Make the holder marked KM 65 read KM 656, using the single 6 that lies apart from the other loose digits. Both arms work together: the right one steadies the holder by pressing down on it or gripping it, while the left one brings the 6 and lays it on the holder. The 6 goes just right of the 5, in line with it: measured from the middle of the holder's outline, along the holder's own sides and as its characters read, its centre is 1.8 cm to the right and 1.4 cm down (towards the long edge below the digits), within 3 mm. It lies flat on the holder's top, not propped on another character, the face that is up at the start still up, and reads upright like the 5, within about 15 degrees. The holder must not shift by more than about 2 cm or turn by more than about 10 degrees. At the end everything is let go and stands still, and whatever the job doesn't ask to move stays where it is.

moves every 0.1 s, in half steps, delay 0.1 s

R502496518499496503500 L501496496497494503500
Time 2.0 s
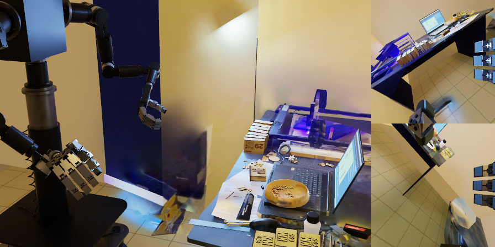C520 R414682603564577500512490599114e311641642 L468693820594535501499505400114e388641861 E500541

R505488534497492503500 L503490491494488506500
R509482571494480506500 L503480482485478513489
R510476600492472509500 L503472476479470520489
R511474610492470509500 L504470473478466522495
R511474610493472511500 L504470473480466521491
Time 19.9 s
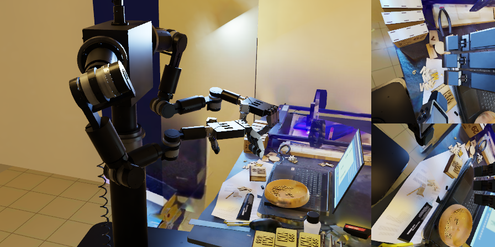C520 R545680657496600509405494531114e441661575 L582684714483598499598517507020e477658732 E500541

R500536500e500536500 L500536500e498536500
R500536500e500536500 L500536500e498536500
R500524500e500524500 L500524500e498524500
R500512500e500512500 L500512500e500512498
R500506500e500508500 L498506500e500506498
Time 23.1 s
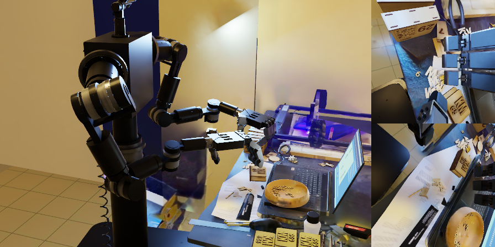C520 R545690657497600509405494531114e441672575 L579700715483599499598517507020e472670735 E500541

L466552514498496502500
L468548513
L472544510e461502535
L479532507e470504539
L487522507
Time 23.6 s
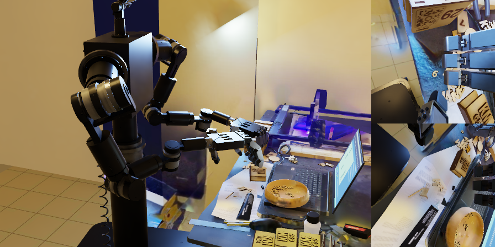C520 R545690657497600509405494531114e441672575 L571712718482598499598518509020e462670742 E500541

L495508503
hold
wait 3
L500504500
L502504500
L502504500
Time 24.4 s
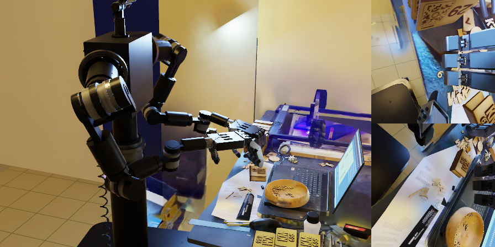C520 R545690657497600509405494531114e441672575 L570714719482598499598518509020e460670744 E500541

L500506500e492502518
L500506500e490502521
L500504502
L502504500500498500500
L502504500
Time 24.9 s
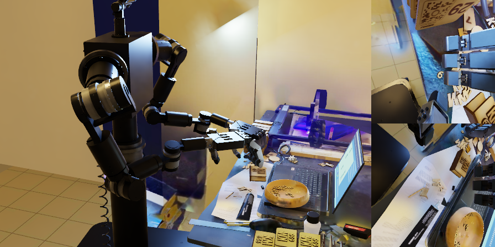C520 R545690657497600509405494531114e441672575 L571715719482598499598518509020e460670747 E500541

L500506500e493502516
L500506500e494504520
L500506502
L502504500
L502506500
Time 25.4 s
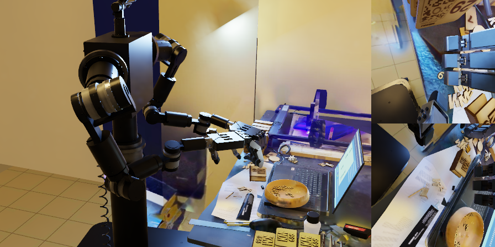C520 R545690657497600509405494531114e441672575 L571716719482598498598518510020e459671749 E500541

L500506500
L500504500
L502504500e497502513
L502506500502498498500e495502513
L500506502
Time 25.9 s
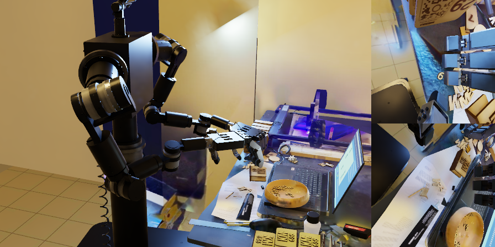C520 R545690657497600509405494531114e441672575 L571717719483598499598517510020e459671749 E500541

L500506500
L500506500
L500506500
L502504500
L502504500
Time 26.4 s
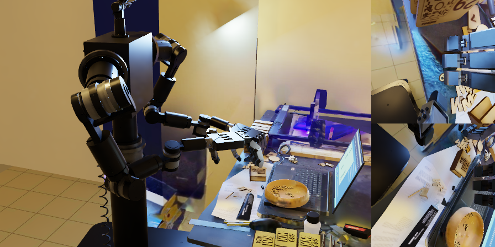C520 R545690657497600509405494531114e441672575 L571719719483599499598517511020e459671750 E500541

L500506500
L500506500
L502506500
L502504500
L500500500
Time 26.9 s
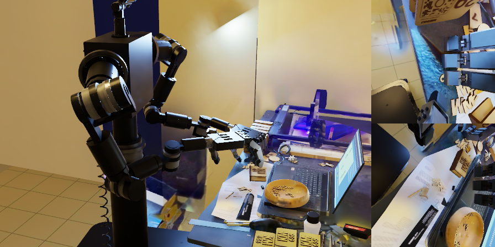C520 R545690657497600509405494531114e441672575 L572720719483599499598517511020e459671750 E500541

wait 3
L500502500
L500504500498502502500
hold
hold
L497502503500510500500
L493502504500522500500
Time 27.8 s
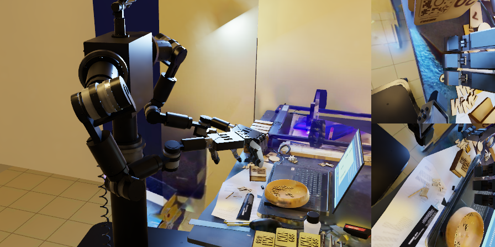C520 R545690657497600509405494531114e441672575 L572720719482598499598518509020e461671752 E500541

L491500506502530500500
L490502508502532500500
L488502509500536500500
L488500509500538500500
L490500510500538500500
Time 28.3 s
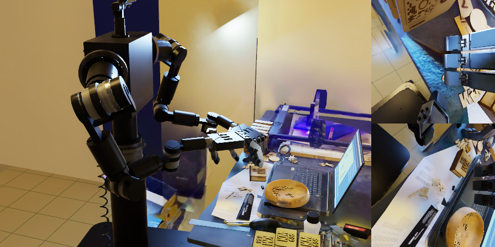C520 R545690657497600509405494531114e441672575 L569720720483598505596517478020e472674768 E500541

L490500510500536500500
L493500508500524500500
L493500506500522500500
L493500506500526500500
L493500506500524500500
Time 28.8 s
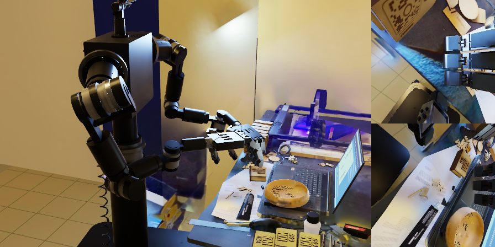C520 R545690657497600509405494531114e441672575 L566720722485598509587517454020e484673778 E500541

L493500506500522500500
L493500506500520500500
L495502507500518500500
L497502505500516500500
L497500505500514500500
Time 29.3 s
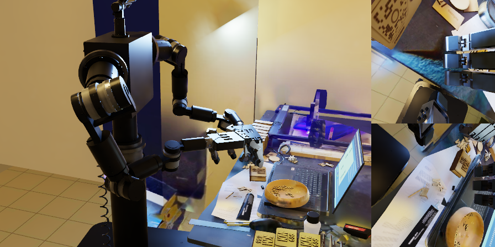C520 R545690657497600509405494531114e441672575 L565720723487599511578517440020e494671783 E500541

L495500505500514502500
L495500505500512502500
L497500505500512500500
L497500503500510500500
L497500503500510500500
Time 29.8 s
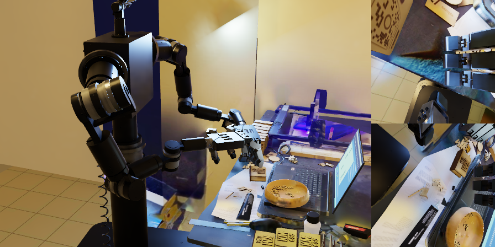C520 R545690656497600509405494531114e441672575 L564720724488599512571517432020e500670784 E500541

L497502505500510500500
L497500505500510502500
L495500505500512502500
L497500503500508500500
L497500503500506500500
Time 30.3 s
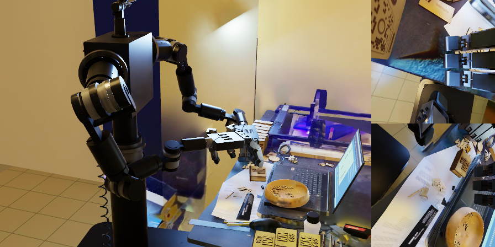C520 R545690656497600509405494531114e441672575 L563720725489599513564517425020e506668785 E500541

L497504503500508500500
L497502505502510500500
L497500503
hold
L500502502
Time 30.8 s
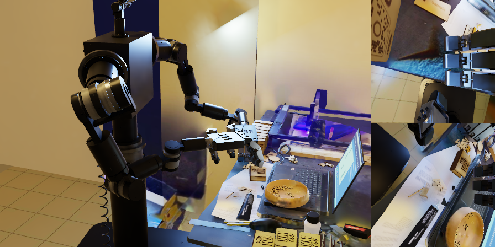C520 R545690656497600509405494531114e441672575 L562720725490599514560517422020e508667785 E500541

hold
hold
L500500500
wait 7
L500486500
L500472500
L502482500500492498500
L503494497500482500500
L503498493500466500500
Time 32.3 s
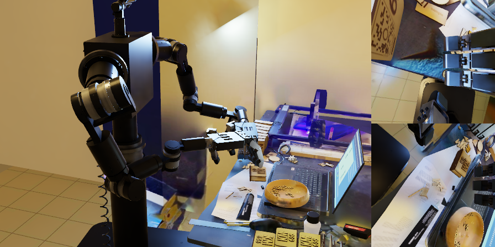C520 R545690656497600509405494531114e441672575 L562717725490598514563518424020e504668786 E500541

L504496491500452500500
L502496491498448502500
L504496491500446500500
L504496489500446500500
L504496491500448500500
